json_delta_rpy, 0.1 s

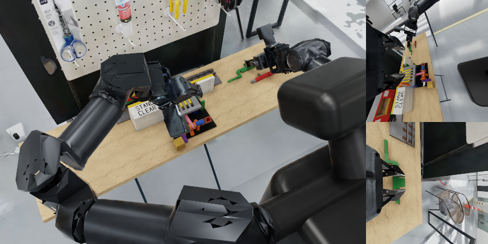R 639 -342 135, 71 2 -71, 3 -100 0, 37. L 447 54 332, 19 -54 -82, 28 83 -48, 70. Camera -75 335 1080, 50 -26 -83, -45 -89 0

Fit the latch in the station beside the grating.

{"right": {"position": {"x": 2.7, "y": 0.4, "z": -2.6}, "grip": 0.35}, "left": {"grip": 0.66}}
